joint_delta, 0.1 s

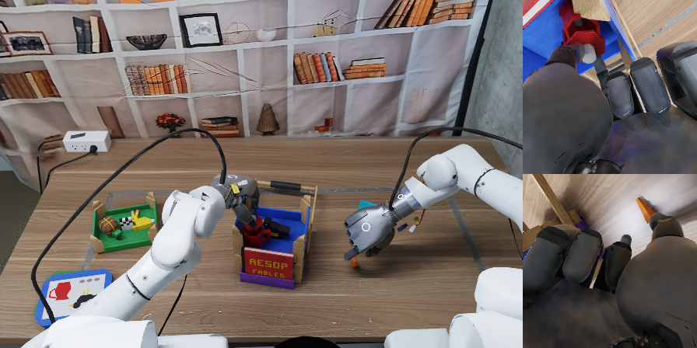R joints 4 -56 -75 -79 -113 56 -55, 480 -212 58, 34 2 -94, 7 -100 0, 32, tips -61 -143 232, -59 -184 231, -28 -136 138, -7 -141 132, 7 -152 120. L joints 41 40 37 -133 60 31 -51, 500 52 182, 3 -10 -99, 100 5 2, 14, tips -60 156 218, -61 179 218, -32 148 126, -15 158 120, 5 162 111. Camera -182 47 963, 73 -2 -68, -4 -100 -1

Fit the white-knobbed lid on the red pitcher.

R500500500500500500500502t500500500i500500500m500500500 L506497506507505503507497m500500500r500500500
